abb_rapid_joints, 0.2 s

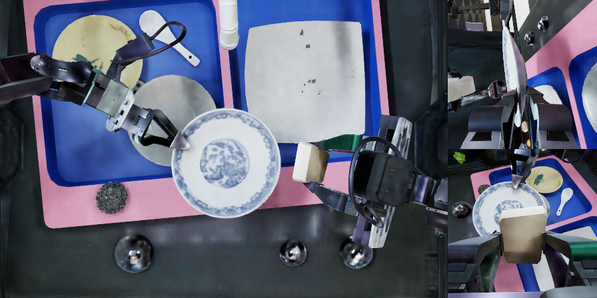R joints 20 -31 33 -37 47 50, -27 -119 282, 19 76 -62, 97 -25 -1, 36. L joints 22 -8 47 -100 44 34, 1 58 183, -42 -84 -35, 14 32 -94, 6. Camera -2 0 859, -1 -1 -100, 0 -100 1
T_ROB_R: MoveAbsJ [19.8,-31.5,33.1,-36.8,47.4,49.8], vmax, fine, tool0;
T_ROB_R: g_MoveTo 36.3;
T_ROB_L: MoveAbsJ [22.4,-7.7,46.9,-99.7,43.9,34.4], vmax, fine, tool0;
T_ROB_L: g_MoveTo 5.8;

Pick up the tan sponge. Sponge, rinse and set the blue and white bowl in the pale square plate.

T_ROB_R: MoveAbsJ [21.8,-34.7,33.8,-35.9,50.9,48.8], vmax, fine, tool0;
T_ROB_R: g_MoveTo 0.0;
T_ROB_L: MoveAbsJ [22.1,-8.3,46.6,-99.7,43.8,34.1], vmax, fine, tool0;
T_ROB_L: g_MoveTo 0.0;
